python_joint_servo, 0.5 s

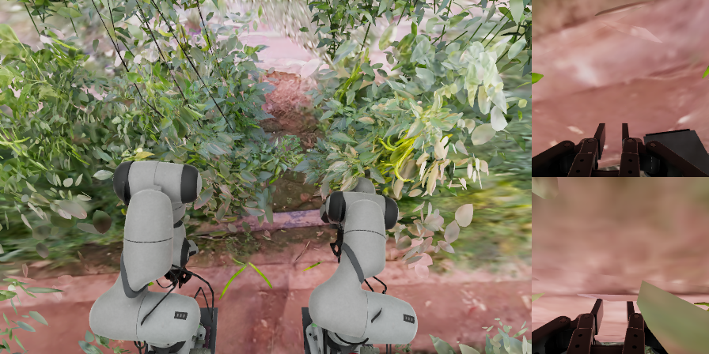R joints -11 86 -6 -80 -2 124 -12, 346 -419 20, -68 3 -74, -3 -100 0, 31. L joints -4 54 8 -148 -6 178 20, 210 337 145, -40 9 -91, -22 -98 0, 23. Camera -126 -11 1509, 54 -2 -84, -1 -100 2
right.servo_j([-0.201, 1.509, -0.113, -1.392, -0.038, 2.170, -0.201])
right.gripper.move(0.031)
left.servo_j([-0.068, 0.951, 0.144, -2.575, -0.105, 3.111, 0.355])
left.gripper.move(0.023)

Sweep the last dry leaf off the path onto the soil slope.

right.servo_j([-0.190, 1.534, -0.107, -1.349, -0.039, 2.162, -0.191])
left.gripper.move(0.022)
